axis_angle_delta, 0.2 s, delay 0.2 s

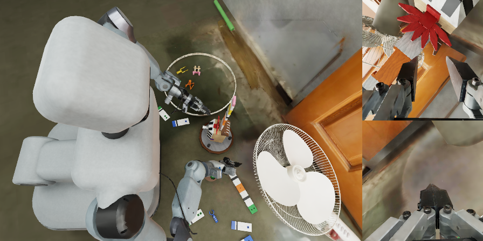R 491 8 158, 88 17 -44, -6 -88 -46, 0. L 325 275 259, 82 -47 -34, 16 75 -64, 34. Camera 159 -190 1290, 1 38 -93, 100 -3 0

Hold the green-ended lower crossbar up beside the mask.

right position: 3.1 -6.4 -5.8; rotation: 0.10 0.65 -0.76 27.3
left rotation: 0.89 0.34 0.30 0.1; gripper: 3.5
